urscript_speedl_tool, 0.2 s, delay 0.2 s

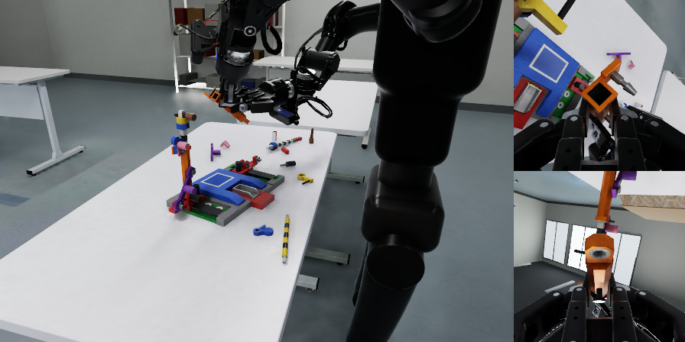R -61 224 923, -77 11 -63, 64 17 -75, 22. L -81 200 893, -24 74 63, -7 -66 75, 22. Camera 470, 0 40 92, 100 0 0

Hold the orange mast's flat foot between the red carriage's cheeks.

speedl(in_tool([0.000, 0.000, 0.000, 0.00, 0.00, 0.00]), a=5) # right
rq_move(133) # right
speedl(in_tool([-0.002, 0.002, 0.000, 0.00, 0.00, 0.00]), a=5) # left
rq_move(255) # left
